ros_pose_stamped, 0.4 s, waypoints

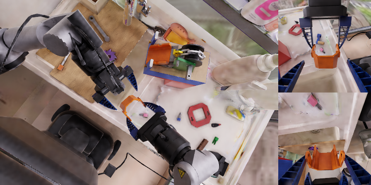R 277 -156 131, 16 64 -75, -97 23 -1, 86. L 293 -83 165, -17 -81 -56, -98 21 -1, 100. Camera 249 -71 743, 15 -8 -98, 56 -81 15
right_pose: {position: {x: 0.2770, y: -0.1556, z: 0.1313}, orientation: {x: -0.582, y: 0.733, z: 0.214, w: 0.278}}
right_gripper: {position: 0.0859}
left_pose: {position: {x: 0.2928, y: -0.0829, z: 0.1651}, orientation: {x: 0.551, y: -0.689, z: 0.299, w: 0.362}}
left_gripper: {position: 0.1000}

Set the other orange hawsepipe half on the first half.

right_pose: {position: {x: 0.2771, y: -0.1552, z: 0.1315}, orientation: {x: -0.582, y: 0.734, z: 0.214, w: 0.278}}
right_gripper: {position: 0.0446}
left_pose: {position: {x: 0.2850, y: -0.1203, z: 0.1370}, orientation: {x: 0.553, y: -0.688, z: 0.297, w: 0.365}}
left_gripper: {position: 0.0997}
